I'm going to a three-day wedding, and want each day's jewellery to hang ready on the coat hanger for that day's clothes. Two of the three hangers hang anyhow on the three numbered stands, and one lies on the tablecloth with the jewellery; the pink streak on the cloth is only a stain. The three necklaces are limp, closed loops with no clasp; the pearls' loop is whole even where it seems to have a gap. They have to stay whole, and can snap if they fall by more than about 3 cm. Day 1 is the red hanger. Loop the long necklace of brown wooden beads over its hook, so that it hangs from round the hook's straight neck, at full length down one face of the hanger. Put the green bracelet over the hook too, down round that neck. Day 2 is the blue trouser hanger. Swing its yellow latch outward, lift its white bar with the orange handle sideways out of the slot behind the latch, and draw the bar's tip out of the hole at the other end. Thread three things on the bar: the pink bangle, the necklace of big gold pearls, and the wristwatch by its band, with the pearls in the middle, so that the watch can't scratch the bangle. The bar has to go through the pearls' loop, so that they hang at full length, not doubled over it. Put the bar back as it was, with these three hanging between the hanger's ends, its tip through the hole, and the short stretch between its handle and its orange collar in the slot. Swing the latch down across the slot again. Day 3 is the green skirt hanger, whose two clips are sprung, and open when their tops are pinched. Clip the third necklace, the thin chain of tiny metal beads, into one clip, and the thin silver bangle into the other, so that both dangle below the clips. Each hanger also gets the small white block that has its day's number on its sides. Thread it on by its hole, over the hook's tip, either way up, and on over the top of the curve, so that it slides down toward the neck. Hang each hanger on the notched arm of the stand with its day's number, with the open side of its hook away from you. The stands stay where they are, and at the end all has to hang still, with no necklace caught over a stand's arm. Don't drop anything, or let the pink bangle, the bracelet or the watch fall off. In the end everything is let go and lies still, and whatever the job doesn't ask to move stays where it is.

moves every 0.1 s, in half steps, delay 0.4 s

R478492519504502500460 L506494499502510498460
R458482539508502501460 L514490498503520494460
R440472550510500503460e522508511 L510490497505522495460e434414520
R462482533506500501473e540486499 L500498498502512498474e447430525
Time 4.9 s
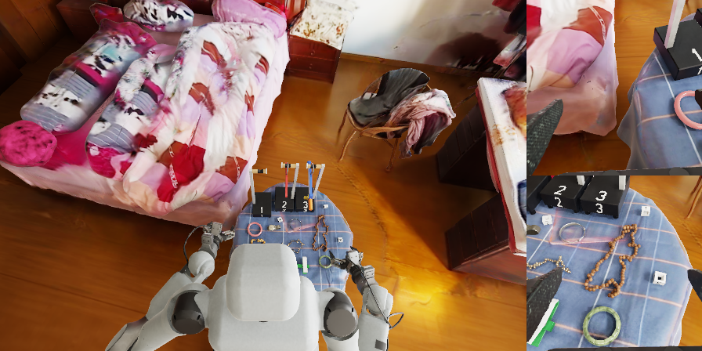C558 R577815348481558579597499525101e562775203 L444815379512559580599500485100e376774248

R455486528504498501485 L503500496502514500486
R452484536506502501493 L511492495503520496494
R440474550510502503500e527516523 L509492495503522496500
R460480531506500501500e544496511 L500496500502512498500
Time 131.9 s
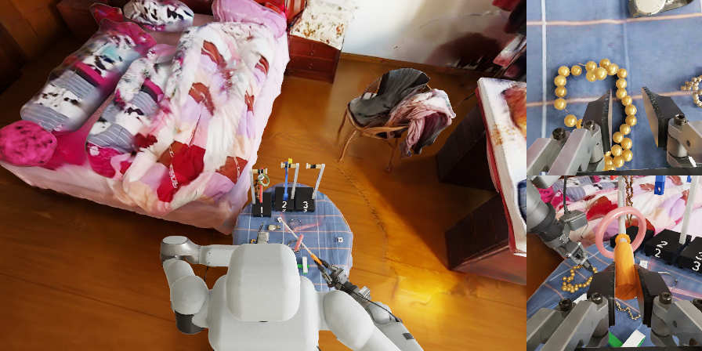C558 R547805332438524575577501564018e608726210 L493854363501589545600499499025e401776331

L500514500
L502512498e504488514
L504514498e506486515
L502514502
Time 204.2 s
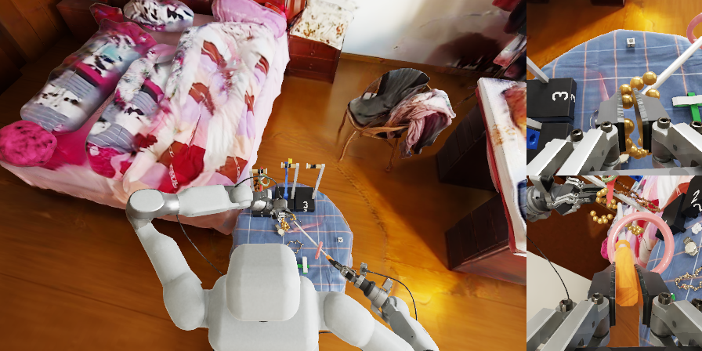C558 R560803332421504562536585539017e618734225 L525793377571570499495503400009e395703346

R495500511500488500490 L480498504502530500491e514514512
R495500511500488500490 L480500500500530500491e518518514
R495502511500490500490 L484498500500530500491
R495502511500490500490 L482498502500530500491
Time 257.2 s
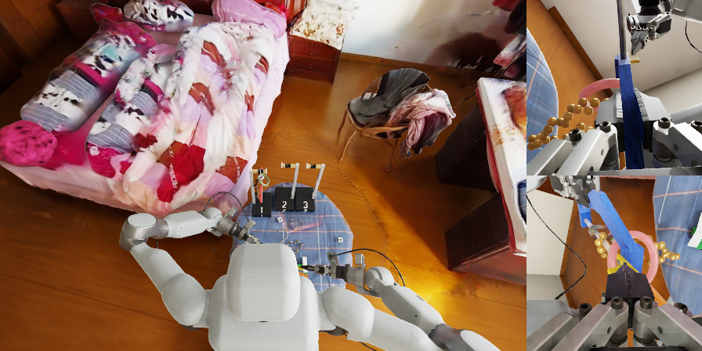C558 R528797319413543523547585522000e625708237 L501799337586511451493406467010e380733336

R476504483
R472504489e507494521
R471504493e509498527 Le507488507
R479500496 Le507488507
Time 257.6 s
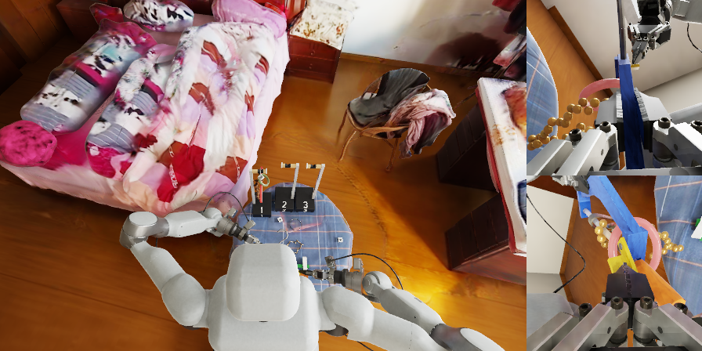C558 R525799316413543523547585522000e625706239 L501799337586511451493406467010e380732337

R492496499
R504490501
R512484503
R520484518506496499500 L499498508506496499490
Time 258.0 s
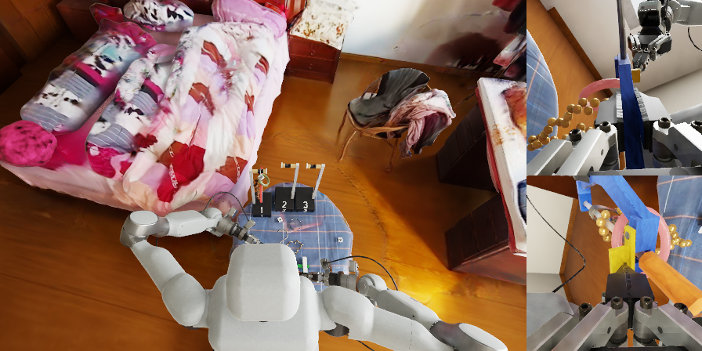C558 R521800314413543523548585521000e625706241 L501798337586511451493406467010e381731337

R524486531512492499500 L498496516510492497490
R525488543516490502500 L497494523512490497490
R524490547517488506500 L497494523512490497490
R521494554519488510500e525528559 L496492521514490496490
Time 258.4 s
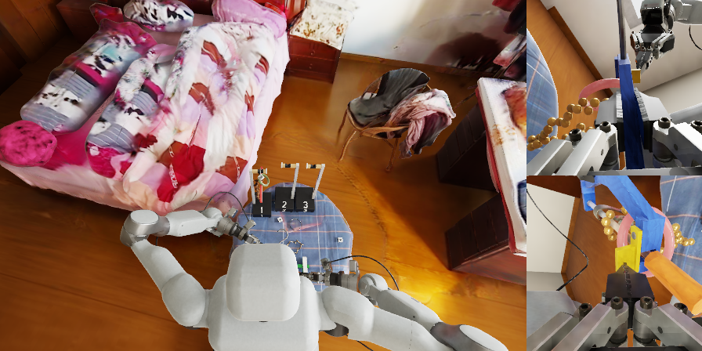C558 R523797316412542521547585524000e626706241 L501798338587511452493407465010e380730337

R519494558520488512500e525532570 L495494521514490496490
R517498554518486514500 L496494521512492497490
R515498559520484514500 L497494523512492497490
R514498561520484514500 L497494523514490496490
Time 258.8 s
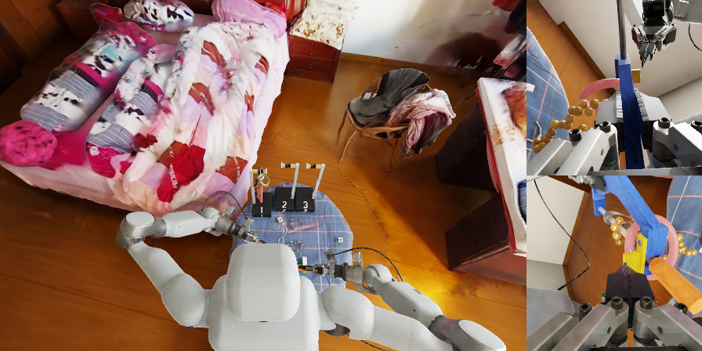C558 R527794324408534518539584538000e629711248 L501797342591513460493410456010e378729334

R514494561518484514500 L495494521514490496490
R512494561518484514500 L496494521512492497490
R510494563518484514500 L496494521512492497490
R504496562518484512536 L497494523514490496490
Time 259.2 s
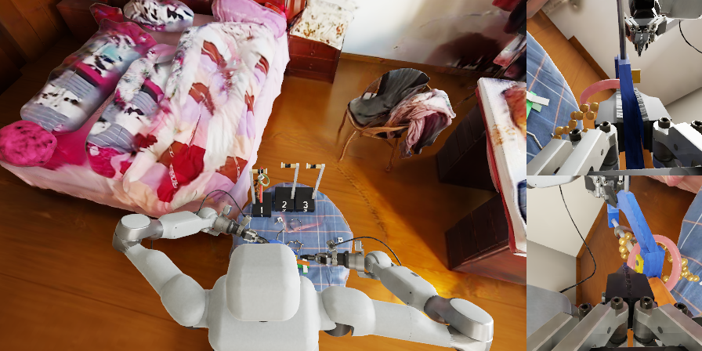C558 R528792333403523512526582551000e632718261 L500797346593514466494414449010e376729332

R499500559515486508536 L495496521512490499490
R499500538511492505530 L497498510508494499490
R496502533508496501511 L497498510508496497490
R493504529508494499500 L497496512508494497490
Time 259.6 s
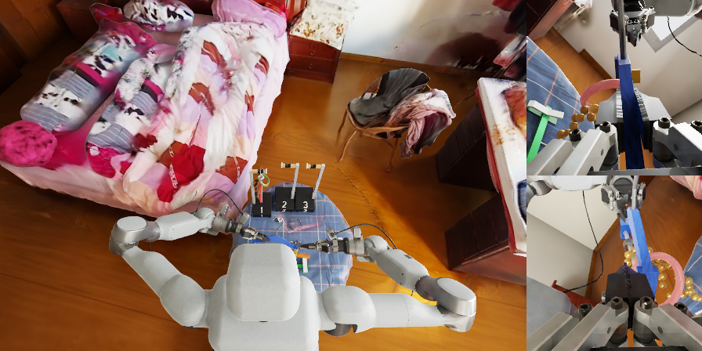C558 R529791343401512502510577563005e633726276 L500796351595514473495419442010e374729330

R490500530510494499500 L496498513508494499490
R495500521506496499500 L497500506504496500490
R496500517504498500500 L499498506504496500490
R494500517504498500500 L497498508
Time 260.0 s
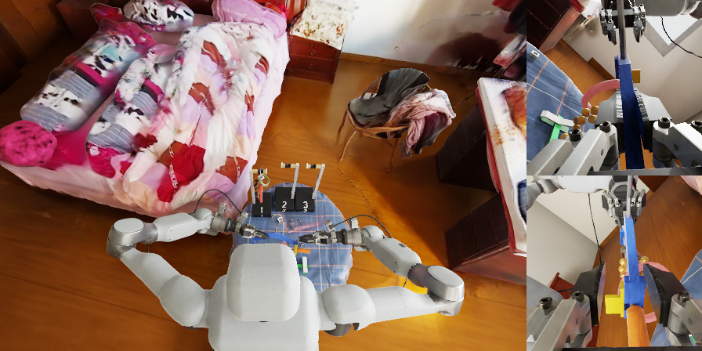C558 R528791350401510497505573568035e632731285 L500795353596514477496422437010e372729328

R494500517506496499500 L497498506504496500490
R494500517506496499500e495516511 L497500508506496499490e493510491
R496500517e497514508 L497500506
R496500513504498500500 L499498506504498498490
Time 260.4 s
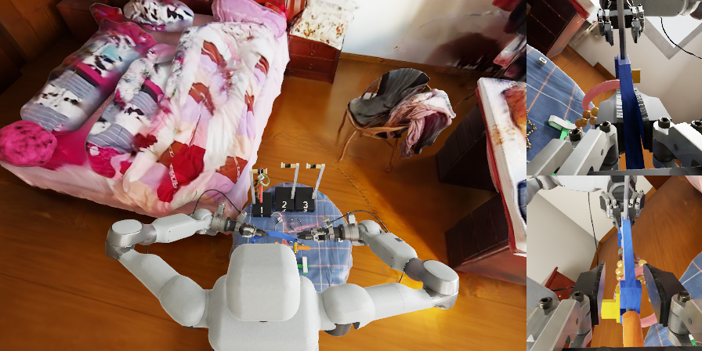C558 R527792353401511495504571570035e631733289 L500795354597514480497424435010e371729327

R495502511 L499500506
R497498508 L497502504
R499498506
hold
